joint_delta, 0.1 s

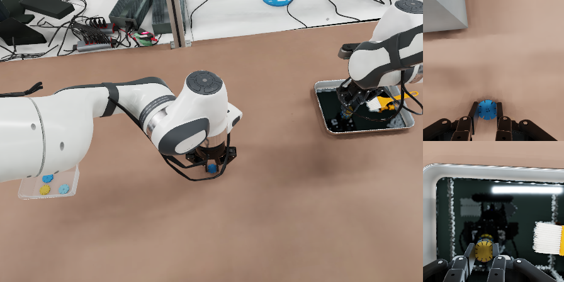R joints 1 29 1 -118 4 149 -1, 593 -500 30, 1 3 -100, 2 -100 -3, 28. L joints -42 55 -15 -76 16 128 -56, 452 -54 15, 0 0 -100, -8 -100 0, 27. Camera 57 -42 799, 52 -2 -85, -11 -99 -4

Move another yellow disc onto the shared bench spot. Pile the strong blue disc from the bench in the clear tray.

R511459499488498470514501 L511451493469492480505482
